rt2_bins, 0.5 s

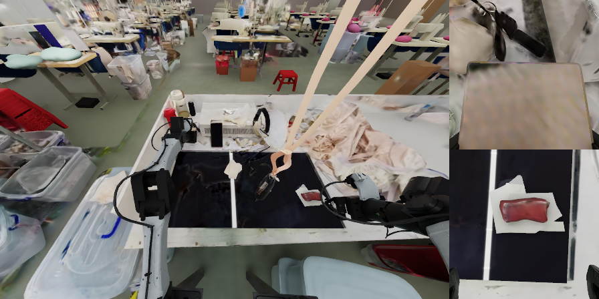R 296 -390 170, 45 2 -89, 12 -99 4, 98. L 686 254 83, 77 -1 -64, -3 -100 -1, 64. Camera 144 22 629, 63 2 -78, 5 -100 1

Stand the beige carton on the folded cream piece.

0 128 128 128 128 128 128 0 126 125 138 128 125 127 104
